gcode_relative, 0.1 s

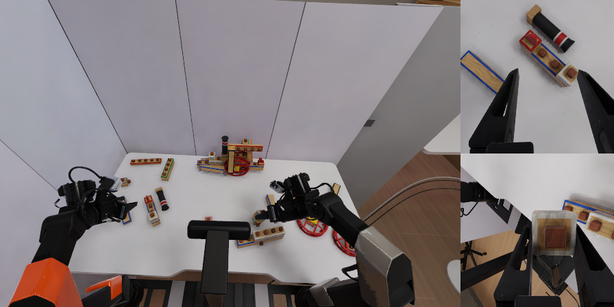R 203 -132 183, 11 70 -70, 36 -69 -63, 31. L 243 338 185, 68 -20 -70, -28 -96 0, 52. Camera -100 -13 808, 70 -1 -72, 3 -100 4

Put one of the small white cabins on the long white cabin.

T1 G91 G1 X-0.5 Y-0.9 Z-2.6 A-0.9 B-2.2 C3.1 S0.1
T2 G91 G1 X0.0 Y0.0 Z0.0 A0.0 B0.0 C0.0 S53.9
